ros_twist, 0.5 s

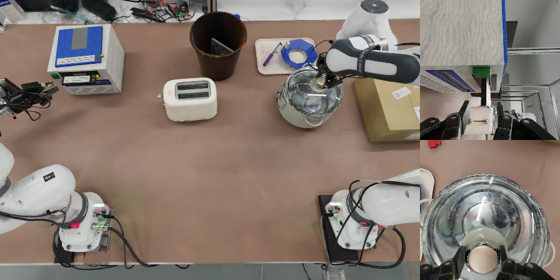R 465 -422 213, 0 0 -100, -96 -28 0, 46. L 486 677 163, 52 -85 -4, 2 -3 100, 35. Camera -94 17 1061, 35 0 -94, -1 -100 -1

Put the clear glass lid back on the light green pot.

right_twist: {linear: {x: 0.004, y: 0.003, z: -0.022}, angular: {x: 0.00, y: 0.00, z: 0.00}}
right_gripper: {position: 0.006}
left_twist: {linear: {x: 0.000, y: 0.000, z: 0.000}, angular: {x: 0.00, y: 0.00, z: 0.00}}
left_gripper: {position: 0.035}
